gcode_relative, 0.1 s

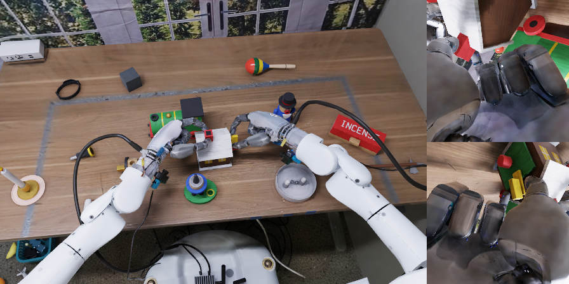R 502 -131 81, 2 65 -76, -99 11 6, 33, tips -47 -147 227, -42 -189 227, -17 -148 123, 4 -150 118, 19 -160 112. L 500 -53 123, 2 -87 -50, 100 6 -7, 19, tips -66 145 222, -67 175 223, -34 144 125, -13 145 122, 3 153 113. Camera 44 12 879, 50 -9 -86, -17 -98 0

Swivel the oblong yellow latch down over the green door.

T1 G91 G1 X0.0 Y0.0 Z0.0 A0.0 B0.0 C0.0 S32.3
T2 G91 G1 X0.0 Y0.0 Z0.0 A0.0 B0.0 C0.0 S0.0
